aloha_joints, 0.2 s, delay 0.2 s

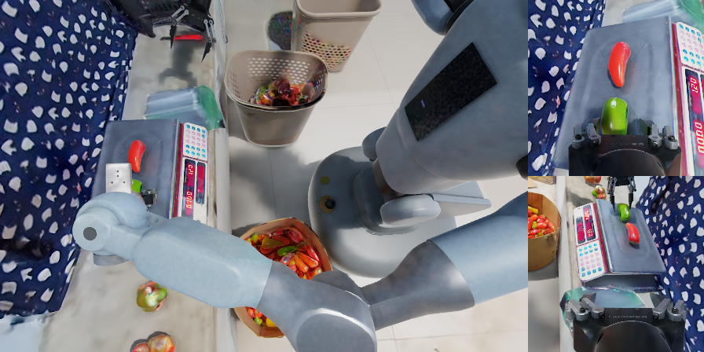R joints -119 -18 78 77 47 11 -51, 582 -378 235, 45 54 -71, 89 -22 40, 87. L joints -13 -75 29 -47 3 20 61, 735 1 135, 33 -48 -81, -94 -8 -33, 64. Camera 418 247 750, -4 -39 -92, -100 9 0
[-0.230, -1.312, 0.500, -0.824, 0.048, 0.346, 1.073, 0.62, -2.072, -0.321, 1.355, 1.338, 0.819, 0.188, -0.891, 0.84]

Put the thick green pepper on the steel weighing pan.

[-0.270, -1.147, 0.469, -1.056, 0.023, 0.453, 1.188, 0.61, -2.072, -0.321, 1.355, 1.338, 0.819, 0.188, -0.891, 0.85]
